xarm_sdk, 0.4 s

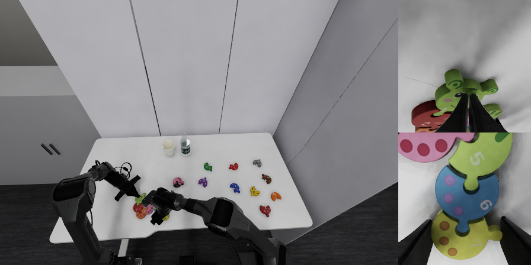R 209 126 14, 6 9 -99, 77 -64 -1, 61. L 303 268 27, -19 -51 -84, 67 -69 27, 0. Camera -81 -15 880, 69 -4 -72, -5 -100 1
right.set_servo_cartesian([209.3, 125.8, 14.0, -179.5, -6.0, 50.5])
right.set_gripper_position(518)
left.set_servo_cartesian([303.0, 268.5, 26.5, 162.3, 28.2, 35.7])
left.set_gripper_position(0)

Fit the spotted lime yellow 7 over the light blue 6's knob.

right.set_servo_cartesian([209.4, 126.5, 20.0, -180.0, -10.1, 50.8])
right.set_gripper_position(447)
left.set_servo_cartesian([301.2, 269.7, 22.8, 163.0, 28.0, 35.7])
